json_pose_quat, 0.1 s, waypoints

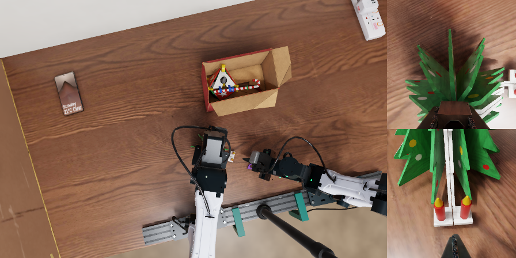R 181 36 68, 41 75 -52, 87 -49 0, 0. L 239 155 138, 31 -16 -94, -46 -89 0, 18. Camera 209 220 1043, 12 -3 -99, -23 -97 0
{"right": {"position": [0.181, 0.036, 0.068], "rotation": [0.249, -0.752, -0.441, -0.422], "gripper": 0.000}, "left": {"position": [0.239, 0.155, 0.138], "rotation": [0.041, 0.957, -0.231, 0.170], "gripper": 0.018}}

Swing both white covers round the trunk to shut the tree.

{"right": {"position": [0.183, 0.043, 0.061], "rotation": [0.247, -0.753, -0.447, -0.416]}, "left": {"position": [0.239, 0.154, 0.138], "rotation": [0.042, 0.957, -0.231, 0.170], "gripper": 0.000}}
